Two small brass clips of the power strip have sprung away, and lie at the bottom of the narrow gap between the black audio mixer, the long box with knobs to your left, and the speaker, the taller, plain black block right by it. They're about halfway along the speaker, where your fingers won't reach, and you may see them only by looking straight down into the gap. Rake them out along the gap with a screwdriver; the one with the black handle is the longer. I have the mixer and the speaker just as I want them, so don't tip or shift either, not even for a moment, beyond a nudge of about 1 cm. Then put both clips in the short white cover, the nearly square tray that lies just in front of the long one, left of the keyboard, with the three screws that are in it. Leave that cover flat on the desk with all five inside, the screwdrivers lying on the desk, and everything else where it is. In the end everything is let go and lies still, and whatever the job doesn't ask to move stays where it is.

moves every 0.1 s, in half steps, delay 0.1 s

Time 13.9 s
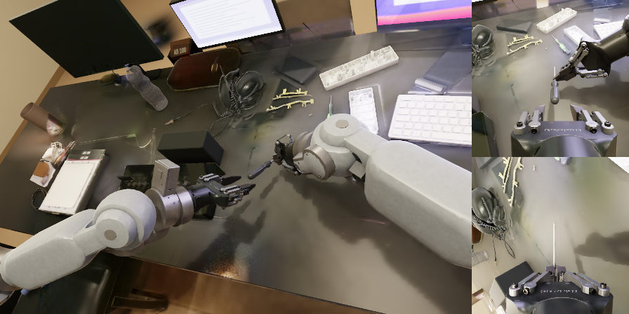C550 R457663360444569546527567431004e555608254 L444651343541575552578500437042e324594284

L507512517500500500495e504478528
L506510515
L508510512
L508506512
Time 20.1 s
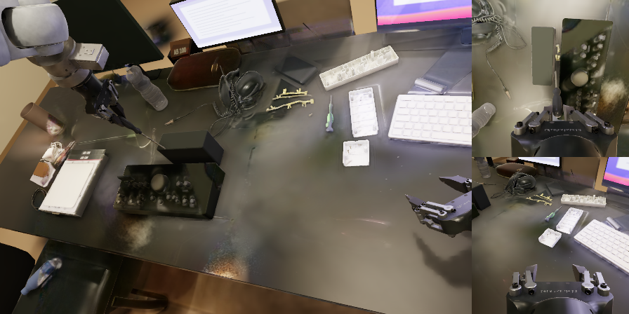C550 R528642316469564570593504537061e579548190 L375611379476596513479508403019e368488300

R514504490503496495500 L488500508499504504490e483512507
R512502492503496495500 L492500509499502502490
R512504490503498495500 L492498509499502502490
R507502496 L494498508
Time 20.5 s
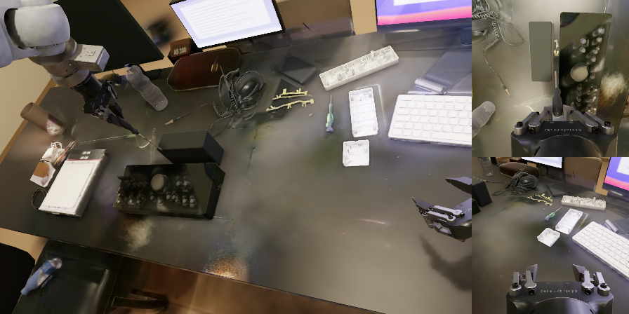C550 R530642314469563571592500539061e579546189 L373611380474596512477506403019e367489300

R503502495 L497498505
L497500503
L497500503
hold
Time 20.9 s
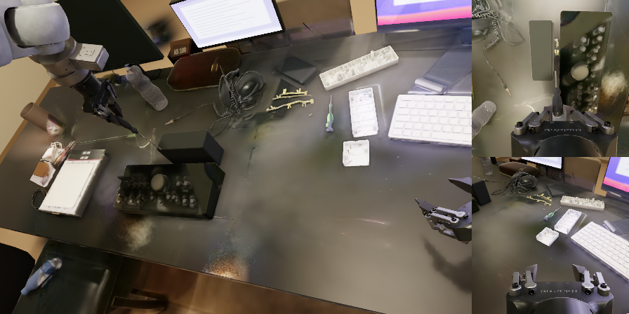C550 R531642314470564571592500539061e579545188 L372610381473596512477506403019e367489301

hold
hold
L504520499
L506540498
L508560493
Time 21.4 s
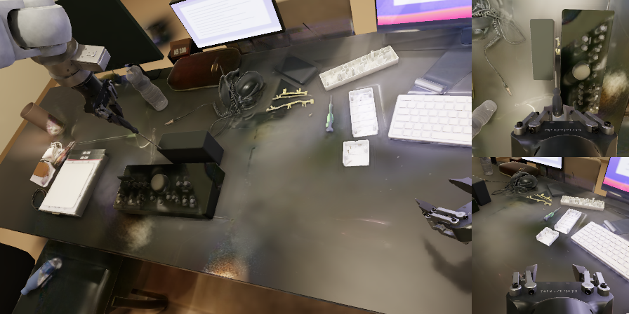C550 R531642314470564571592500539061e579545188 L372613382473595513477507403019e367491303

L509568489
L507572488e488536531
L505570490e488538531
L506564492
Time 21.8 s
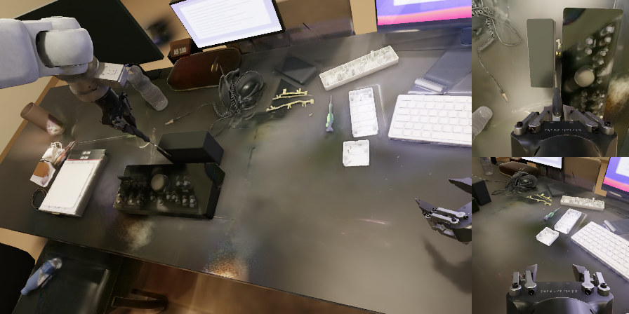C550 R531642314470564571592500539061e579545188 L373626382473595513477507403019e367496308

L506554492
L504542493
L505524494
L505520496
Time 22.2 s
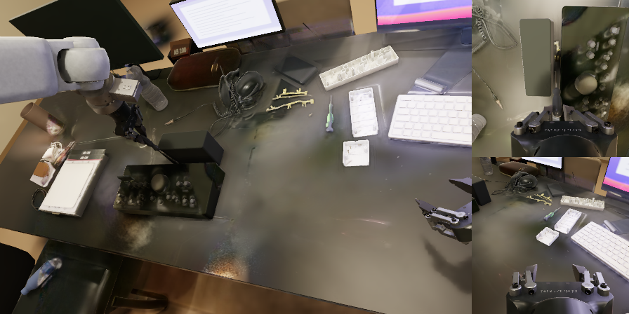C550 R531642314470564571592500539061e579545188 L373635381473595513477506403019e367501312

L506522498
L503522497
L502516499
L502512501
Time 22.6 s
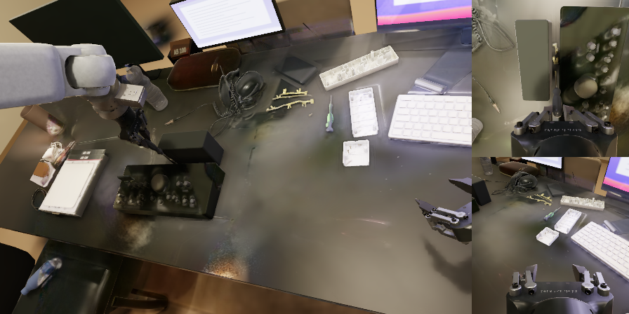C550 R531642314470564571592500539061e579545188 L373639380473595512476506403019e367502313

L502512501e512504507
L504512501e514502506
L500512500
L500510500
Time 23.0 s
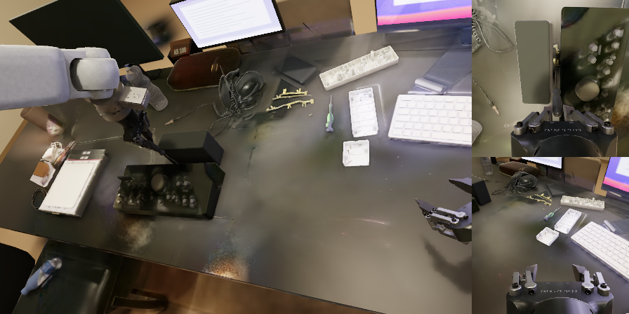C550 R531642314470564571592500539061e579545188 L374641381473596513476506403019e369503314

L500506500
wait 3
L502502499
L502504499
L500506500
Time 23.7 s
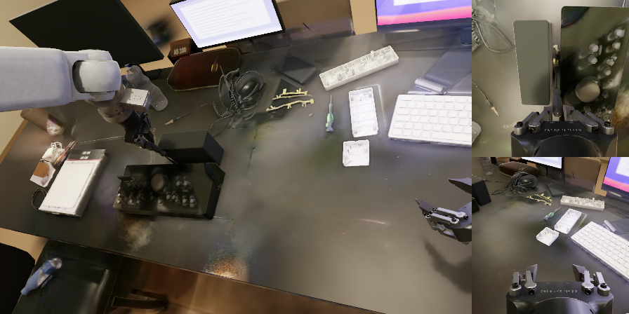C550 R531642314470564571592500539061e579545188 L374642381473595512476506403019e369504315

L500506500
L500500500
L500500500
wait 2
L507498496
L515496494
L522498491
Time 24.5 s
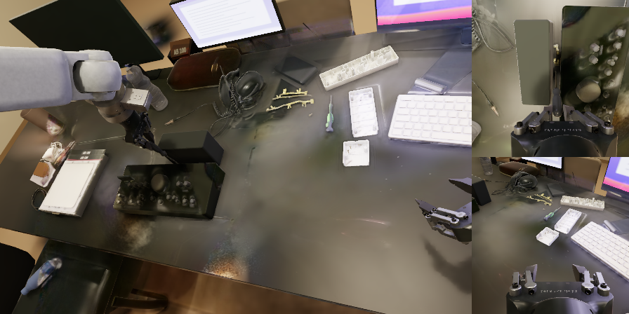C550 R531642314470564571592500539061e579545188 L374642381473595513477506403019e369504315

L528500490
L530500489
L530502489
L532504488e533494505
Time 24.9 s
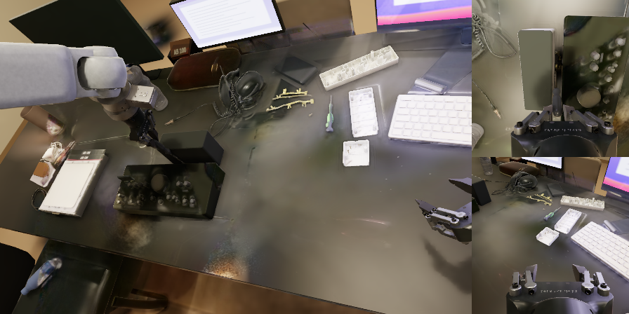C550 R531642314470564571592500539061e579545188 L379641381473595513477507403019e372503315

L532504488e537494504
L534502488
L538504487
L549504483
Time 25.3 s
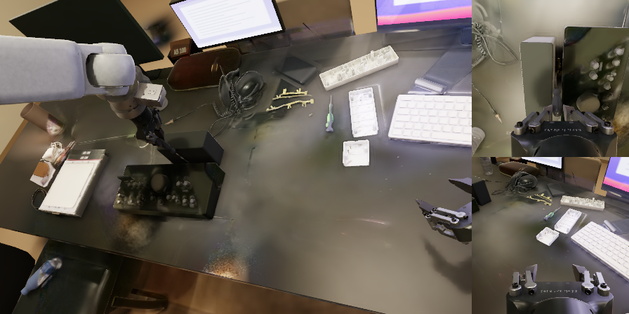C550 R531642314470564571592500539061e579545188 L385641379473595513477507403020e377503316

L547504482
L543504483
L543504483e538494501
L543502483e542494500
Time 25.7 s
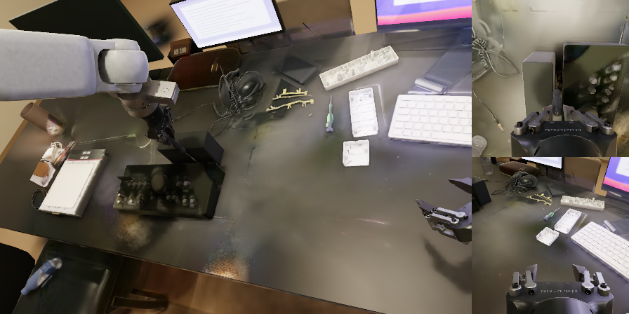C550 R531642314470564571592500539061e579545188 L394641377474596513478507403019e382502317

L539502484
L539504482
L542504481
L542502481
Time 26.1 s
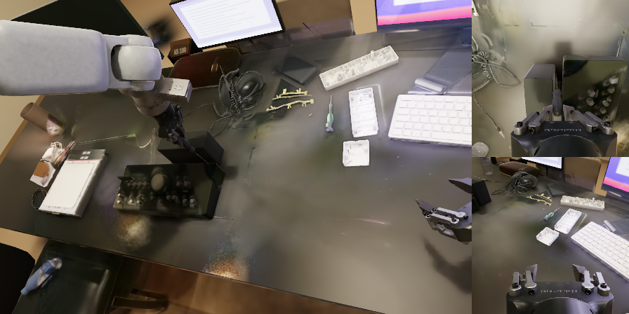C550 R531642314470564571592500539061e579545188 L402641376473595513477507403019e388502317

L540504480
L540504480
L539504478
L538502474
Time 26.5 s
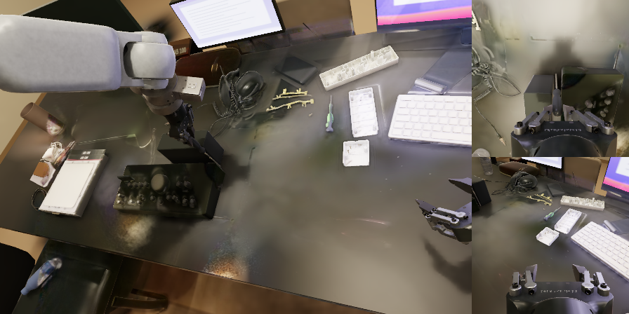C550 R531642314470564571592500539061e579545188 L410641373473595513477507403019e392502317

L535504471
L535502469e529494493
L531500472e531492493
L520498482
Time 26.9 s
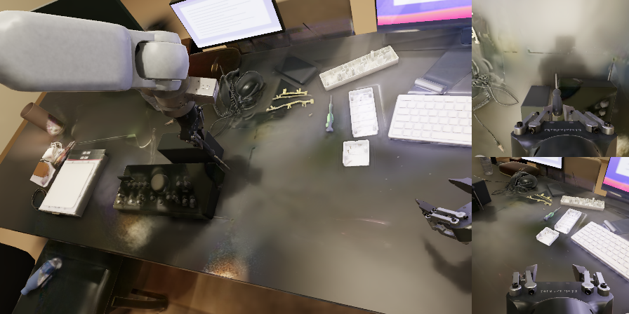C550 R531642314470564571592500539061e579545188 L417641368473596513477506403019e396501316

L505476490
L500456494
L499466496
L496490495
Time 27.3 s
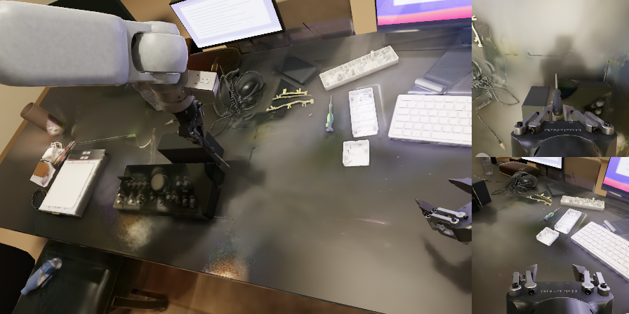C550 R531642314470564571592500539061e579545188 L418635369474596513477507403019e397498314

L495502491
L496502495
L498502494
L498500494
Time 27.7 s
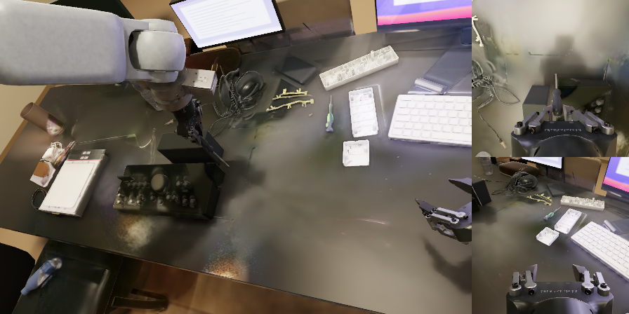C550 R531642314470564571592500539061e579545188 L418636368473596513477506403019e397497313

hold
hold
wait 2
L486500510498500492490
L473500521496502487490
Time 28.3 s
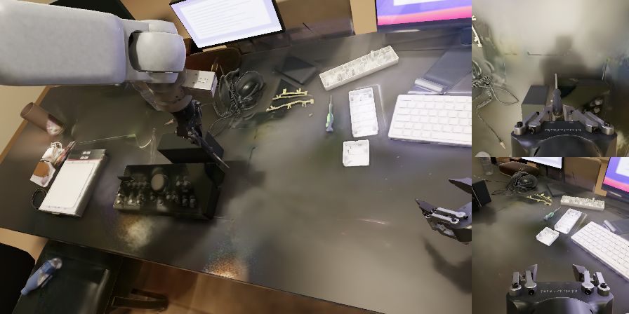C550 R531642314470564571592500539061e579545188 L418636368475596512476506403019e394497313

L447498526499500488490
L443498525500498492490
L437498521
L436500517
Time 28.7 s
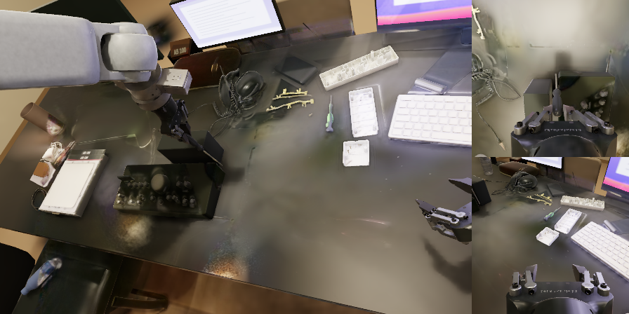C550 R531642314470564571592500539061e579545188 L406636372481598510476506403019e385497313

L437498519
L436500517
L437498519
L435496521
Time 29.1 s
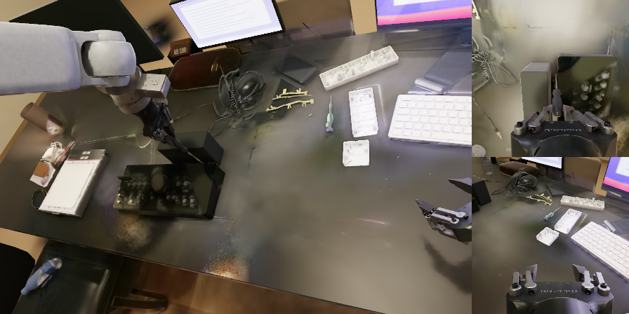C550 R531642314470564571592500539061e579545188 L393636374481598510476505403019e378497312

L434496524
L435496525e451510496
L461496518e462510499
L470498517
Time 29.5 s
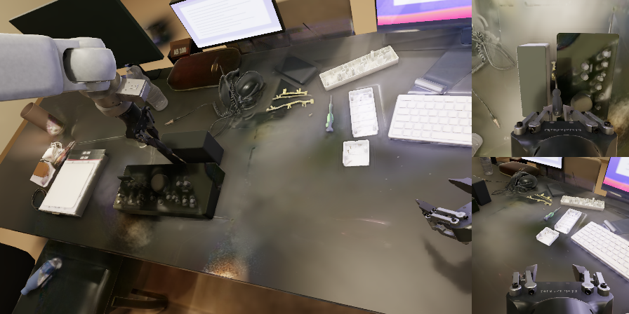C550 R531642314470564571592500539061e579545188 L381636377481598510477505403019e371498311

L468498518
L458498519
L473496514
L483504513e475512501
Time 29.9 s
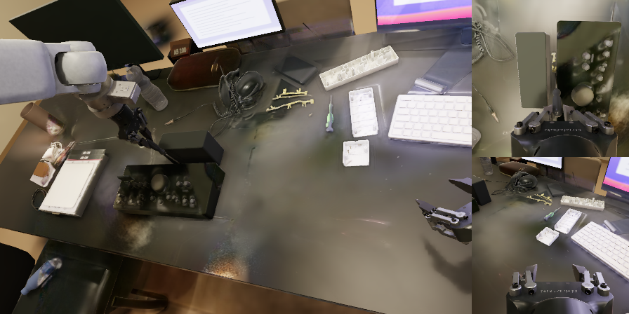C550 R531642314470564571592500539061e579545188 L376636379481598510476505403019e367500311

L489510512e476518505
L490514509
L492510509
L493510510
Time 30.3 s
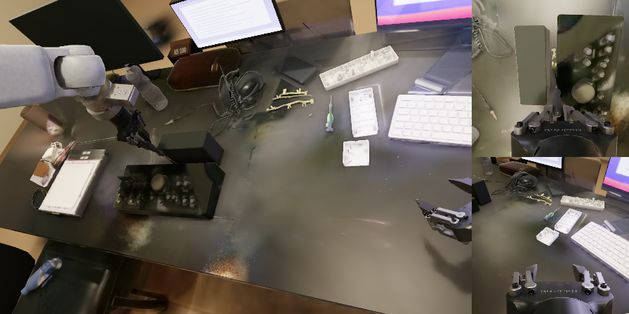C550 R531642314470564571592500539061e579545188 L374639379481598510476505403019e365502312

L492510509
L490510509
L488508510
L492506509e484512503
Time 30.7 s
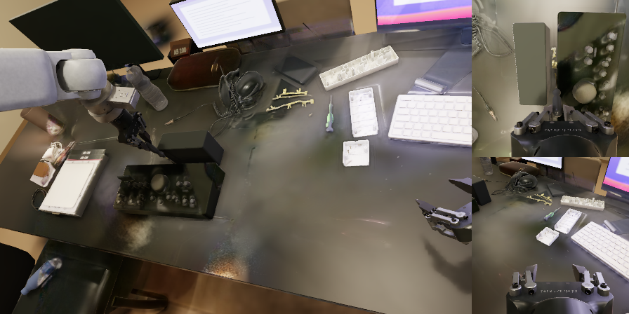C550 R531642314470564571592500539061e579545188 L372641379481598510476505403019e364503312

L494502508e485508500
L500500506
L500498508
L500498508
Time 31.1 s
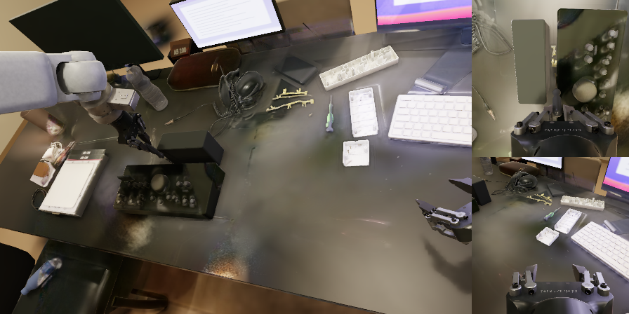C550 R531642314470564571592500539061e579545188 L372641379481598510476505403019e362504312

L500498506
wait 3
L501502502
L501504502
L500504500
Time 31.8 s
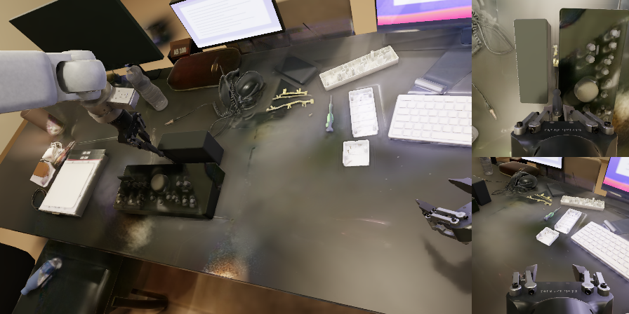C550 R531642314470564571592500539061e579545188 L372641380481598511477506403019e362504313

L500504500
L500504500
L500506500
L500504500
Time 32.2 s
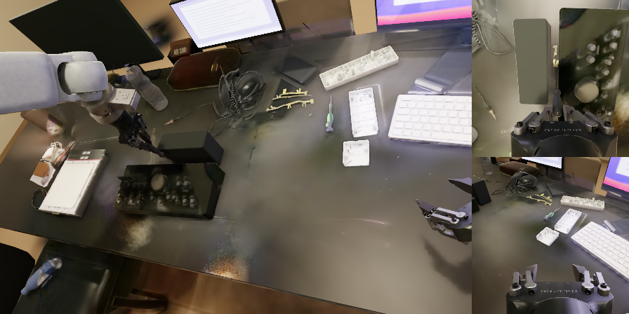C550 R531642314470564571592500539061e579545188 L372642380481598511477506403019e362504313

L500504500
L500504500
L500506500
L500500500
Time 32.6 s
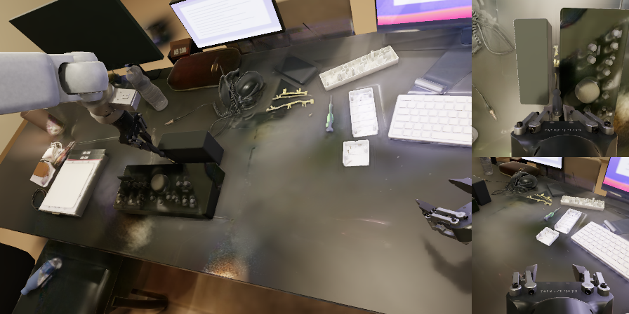C550 R531642314470564571592500539061e579545188 L372642381481598511477506403019e362505313

hold
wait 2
L502498499
L504496499498502501490
L512498497
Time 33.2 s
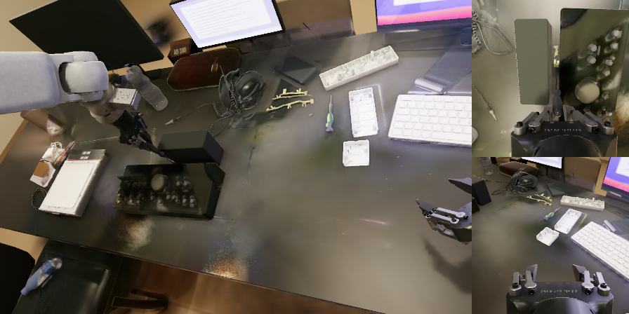C550 R531642314470564571592500539061e579545188 L372642380481598510476506403019e363505313

L518498497
L521500494
L522504489
L525506486
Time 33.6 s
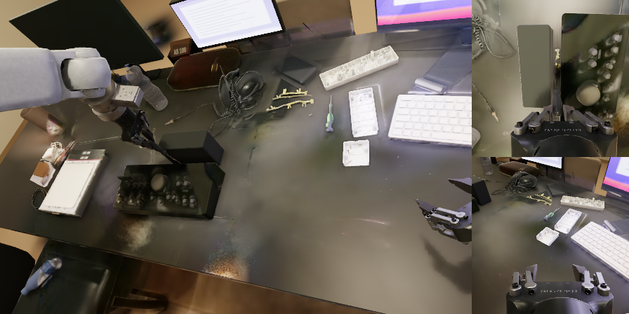C550 R531642314470564571592500539061e579545188 L375641381481598511477506403019e364504314

L525504486
L526504488
L525504486
L519504488
